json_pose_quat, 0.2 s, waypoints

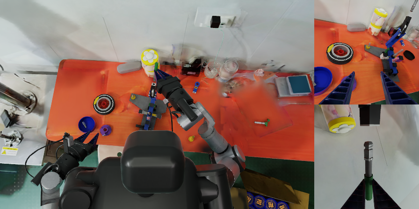R 498 -39 343, 81 51 -28, -45 85 26, 15. L 231 275 215, 83 -43 -36, -30 -89 35, 49. Camera 41 -34 1244, 31 0 -95, -1 -100 0
{"right": {"position": [0.498, -0.039, 0.343], "rotation": [0.550, -0.117, 0.790, 0.243], "gripper": 0.015}, "left": {"position": [0.231, 0.275, 0.215], "rotation": [0.235, 0.824, -0.038, 0.514], "gripper": 0.049}}

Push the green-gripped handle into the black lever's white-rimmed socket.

{"right": {"position": [0.495, -0.037, 0.337], "rotation": [0.550, -0.117, 0.790, 0.245], "gripper": 0.000}, "left": {"gripper": 0.050}}
